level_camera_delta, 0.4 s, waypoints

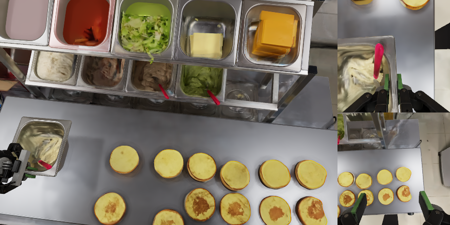R 382 532 130, 8 87 49, 99 -2 -12, 91. L -392 805 168, 33 94 3, -12 8 -99, 16. Camera 926, 0 92 40, 100 0 0

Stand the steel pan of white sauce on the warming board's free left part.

L475529503501500500484
